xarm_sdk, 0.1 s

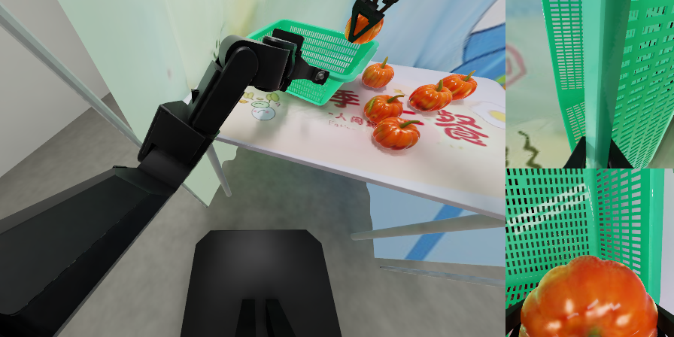R 723 -264 150, 34 -2 -94, 69 -68 26, 81. L 652 -71 103, 86 -40 -32, -25 21 -94, 13. Base. Camera 218 28 288, 50 0 -87, -1 -100 0
right.set_servo_cartesian([722.8, -263.7, 150.3, 164.4, -12.6, 49.0])
right.set_gripper_position(685)
left.set_servo_cartesian([652.3, -71.3, 103.3, -108.6, 4.4, -116.5])
left.set_gripper_position(112)
base.move(0.0, 0.0, 0.0)

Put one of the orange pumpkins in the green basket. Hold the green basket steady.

right.set_servo_cartesian([728.0, -261.7, 148.8, 164.3, -12.6, 48.8])
right.set_gripper_position(638)
left.set_servo_cartesian([652.3, -71.2, 103.3, -108.6, 4.5, -116.4])
left.set_gripper_position(73)
